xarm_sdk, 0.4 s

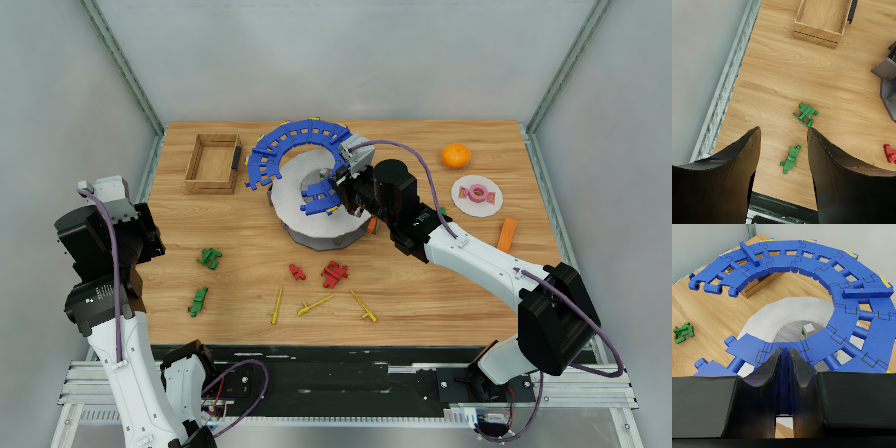R 365 24 252, 71 68 -19, 70 -72 1, 7. L 222 386 272, 84 24 -49, 27 -96 -1, 43. Camera -142 -3 941, 50 2 -86, 2 -100 -2
right.set_servo_cartesian([365.2, 23.9, 251.7, 176.8, -79.0, 47.3])
right.set_gripper_position(67)
left.set_servo_cartesian([222.5, 386.0, 272.0, -179.3, -60.6, 14.9])
left.set_gripper_position(417)

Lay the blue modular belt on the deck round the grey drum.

right.set_servo_cartesian([374.7, 2.3, 240.3, 177.9, -80.2, 43.1])
right.set_gripper_position(0)
left.set_servo_cartesian([222.4, 386.0, 271.9, -179.3, -60.5, 14.9])
left.set_gripper_position(428)
